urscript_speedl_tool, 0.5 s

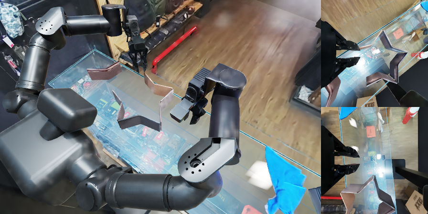R 127 703 383, -1 100 0, -75 -1 66, 25. L -107 739 713, 9 95 -29, -96 0 -29, 25. Camera 890, 0 84 54, 100 0 0

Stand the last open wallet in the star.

speedl(in_tool([0.000, 0.000, 0.000, 0.00, 0.00, 0.00]), a=5) # right
rq_move(190) # right
speedl(in_tool([-0.169, 0.213, -0.047, -0.20, -0.54, 1.45]), a=5) # left
rq_move(190) # left
